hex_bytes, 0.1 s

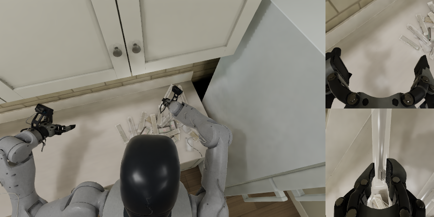R 39 1050 619, -33 66 68, 76 61 -22, 20. L -478 811 354, 32 58 75, 92 -2 -39, 121. Camera 1120, 2 88 47, 100 -2 0

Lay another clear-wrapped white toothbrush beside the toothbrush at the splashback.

88387D82C7F37A467AFFF800800800800800800000
